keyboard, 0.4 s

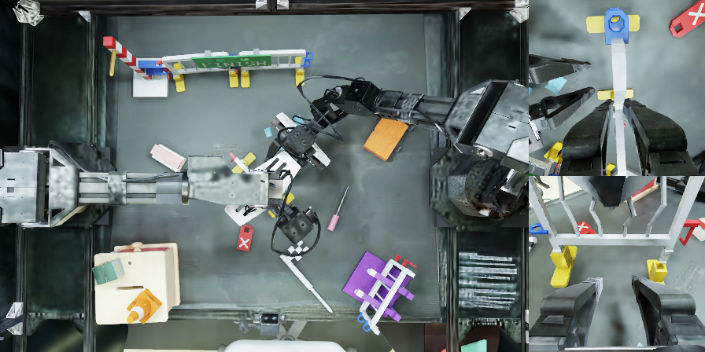R 1 801 31, -65 42 -63, -70 0 71, 31. L -26 721 -3, 0 100 0, -71 0 -70, 8. Camera 853, -3 100 2, 100 3 0

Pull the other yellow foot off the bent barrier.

R> d24 r7 s25 q1 L> x8
